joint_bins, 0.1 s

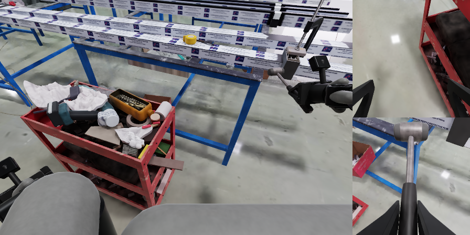R joints 4 32 29 -131 26 68 -21, 566 -357 38, 82 10 -56, 13 -99 1, 21. L joints 31 -3 54 -134 15 57 -4, 309 530 -147, 51 57 -64, 74 -67 0, 89. Torso joints 555. Base. Camera 62 64 407, 71 0 -70, 0 -100 0

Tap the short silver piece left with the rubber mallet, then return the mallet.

130 129 119 121 128 128 128 0 128 128 128 128 128 128 128 252 128 128 128 128
